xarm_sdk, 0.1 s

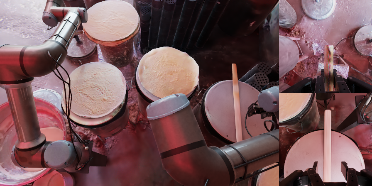R 224 -578 982, -4 0 -100, 8 100 0, 56. L 775 452 824, 0 -4 -100, 93 36 -1, 20. Camera -31 -34 1775, 39 1 -92, 6 -100 1
right.set_servo_cartesian([224.1, -577.7, 982.5, -180.0, -2.5, 175.2])
right.set_gripper_position(545)
left.set_servo_cartesian([774.9, 452.3, 823.6, -179.4, 2.3, 110.9])
left.set_gripper_position(195)

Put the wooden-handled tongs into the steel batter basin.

right.set_servo_cartesian([224.2, -577.7, 982.4, -180.0, -2.5, 175.1])
right.set_gripper_position(547)
left.set_servo_cartesian([766.3, 474.6, 825.8, -179.6, 2.3, 111.0])
left.set_gripper_position(3)
